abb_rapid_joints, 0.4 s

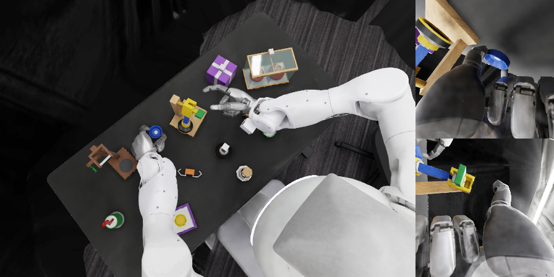R joints 66 -46 -11 88 8 -28 28, 538 -101 174, 48 88 9, -71 32 62, 96, tips -59 -45 200, -61 -157 197, -22 -77 98, -3 -78 93, 16 -85 82. L joints 84 -20 -40 53 -38 -25 -10, 627 111 42, 23 -44 -87, 89 46 0, 50, tips -53 64 199, -54 124 199, -28 75 100, -8 77 94, 9 86 86. Camera 335 103 996, 14 -13 -98, -69 -72 0
T_ROB_R: MoveAbsJ [65.9,-45.9,-11.0,88.4,7.6,-27.9,28.2], vmax, fine, tool0;
T_ROB_R: g_MoveTo 96.0;
T_ROB_R: Set_thumb [-59.4,-44.9,200.1];
T_ROB_R: Set_index [-61.4,-157.2,196.6];
T_ROB_R: Set_middle [-22.3,-76.9,98.5];
T_ROB_R: Set_ring [-2.7,-78.1,93.1];
T_ROB_R: Set_little [16.0,-84.9,82.4];
T_ROB_L: MoveAbsJ [83.6,-20.2,-40.1,53.3,-37.9,-24.7,-9.6], vmax, fine, tool0;
T_ROB_L: g_MoveTo 49.7;
T_ROB_L: Set_thumb [-52.8,64.0,199.4];
T_ROB_L: Set_index [-54.1,124.0,198.9];
T_ROB_L: Set_middle [-27.6,74.7,99.6];
T_ROB_L: Set_ring [-7.7,76.5,94.1];
T_ROB_L: Set_little [9.4,85.9,86.0];

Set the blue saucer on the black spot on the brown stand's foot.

T_ROB_L: MoveAbsJ [86.2,-28.8,-41.4,63.6,-37.9,-30.3,-12.4], vmax, fine, tool0;
T_ROB_L: g_MoveTo 37.3;
